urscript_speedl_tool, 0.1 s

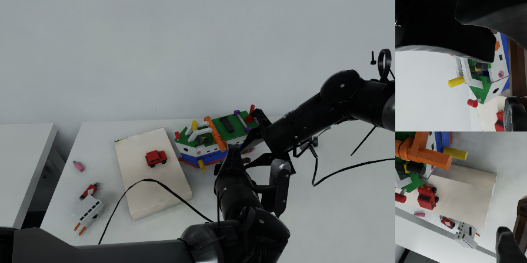R 91 421 314, -64 77 3, 34 32 -88, 28. L 45 415 287, -6 50 86, -8 86 -50, 8. Camera 585, -2 73 68, 100 3 0

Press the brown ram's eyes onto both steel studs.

speedl(in_tool([0.000, 0.002, 0.018, 0.00, 0.00, 0.00]), a=5) # right
rq_move(183) # right
speedl(in_tool([0.000, 0.000, 0.000, 0.00, 0.00, 0.00]), a=5) # left
rq_move(255) # left
